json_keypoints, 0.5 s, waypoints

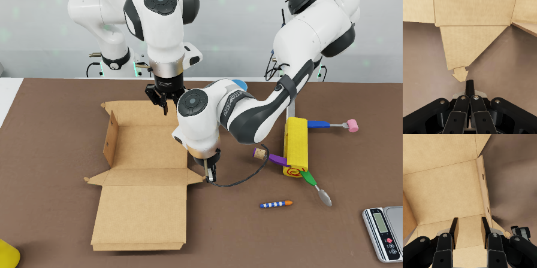R 467 -124 195, 1 -1 -100, 17 99 0, 34. L 593 -3 51, -4 15 -99, -99 -10 2, 0. Camera 1064 -33 896, -59 -1 -81, -1 100 0
{"right": {"points": [466.0, -122.9, 314.9, 462.8, -150.5, 195.1, 472.1, -96.9, 194.8]}, "left": {"points": [597.2, -21.8, 169.7, 582.8, -4.4, 51.4, 602.7, -2.4, 51.0]}}

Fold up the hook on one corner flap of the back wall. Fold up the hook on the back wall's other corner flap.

{"right": {"points": [502.2, -186.0, 334.4, 491.3, -210.4, 215.4, 511.8, -171.4, 213.7]}, "left": {"points": [601.6, -25.4, 163.4, 588.4, -5.6, 45.4, 608.3, -3.0, 45.3]}}
